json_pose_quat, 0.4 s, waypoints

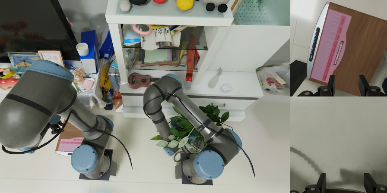R 232 -261 36, -20 -20 -96, 98 0 -20, 60. L 207 544 399, -2 -12 -99, 94 32 -6, 40. Camera -87 2 1426, 47 2 -88, 4 -100 0
{"right": {"position": [0.232, -0.261, 0.036], "rotation": [0.000, 0.692, 0.708, -0.142], "gripper": 0.060}, "left": {"position": [0.207, 0.544, 0.399], "rotation": [0.025, 0.579, 0.813, -0.054], "gripper": 0.040}}

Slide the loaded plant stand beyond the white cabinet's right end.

{"right": {"position": [0.228, -0.294, 0.036], "rotation": [0.002, 0.691, 0.708, -0.147]}}
